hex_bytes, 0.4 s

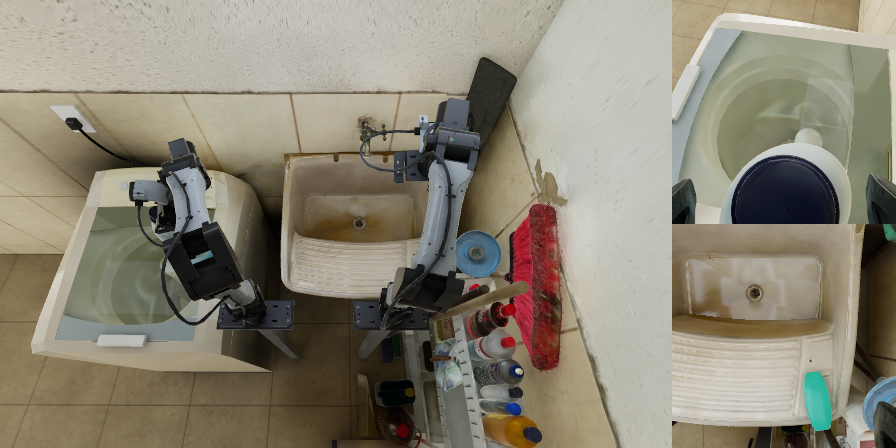R 204 652 474, -1 90 44, 100 1 1, 98. L -451 756 410, -75 64 -16, -23 -2 97, 84. Camera 1139, 1 89 46, 100 -1 0

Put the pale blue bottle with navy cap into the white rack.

8008008008008008000007FF80680580B7FD8128D6
